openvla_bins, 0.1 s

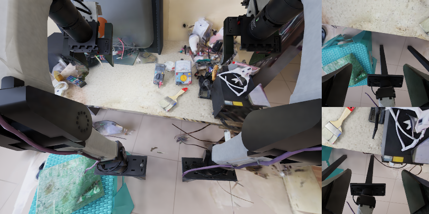R 244 -150 390, 3 6 100, 100 2 -4, 87. L -212 -154 415, 1 11 99, 100 1 -2, 87. Camera 568, -2 -56 -83

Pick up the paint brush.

121 129 134 129 119 109 255 128 128 128 128 128 128 255
